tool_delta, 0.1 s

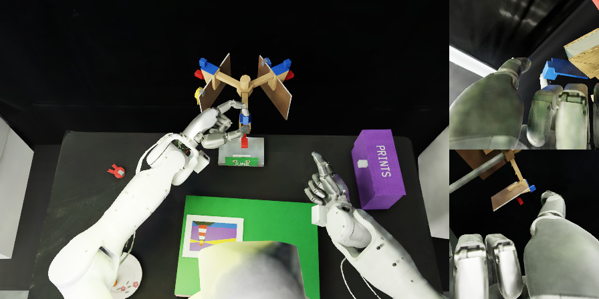R 236 1028 480, -66 -27 70, -13 -88 -47, 93, tips -62 -45 199, -60 -153 199, -22 -77 99, -1 -79 92, 17 -86 81. L 50 887 523, 100 5 0, 1 -8 100, 26, tips -45 81 195, -43 114 196, -20 76 100, 0 77 94, 19 84 83. Camera 1232, 0 90 45, 100 1 0

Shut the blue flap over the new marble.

R500500500500500500501t500499500i500501500 L505493499499500498502t500501500i500499500m500500500r500500500l500500500
